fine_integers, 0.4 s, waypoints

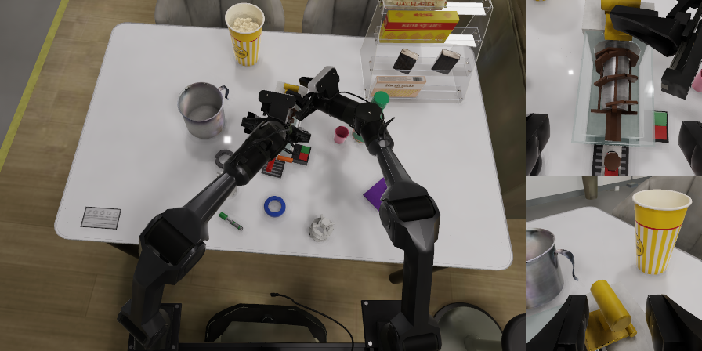R 596 -27 183, 59 75 -30, 79 -62 0, 38. L 468 18 199, 63 -13 -77, -21 -98 -1, 89. Camera 13 40 978, 38 1 -92, 6 -100 1
59582,-2741,18270,-19623,-9545,-14488,3795,46782,1793,19882,28723,-3156,10470,8884

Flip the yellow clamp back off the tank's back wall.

61283,-3295,18326,-19551,-9647,-14316,3848,46770,1812,19874,28735,-3154,10460,8922
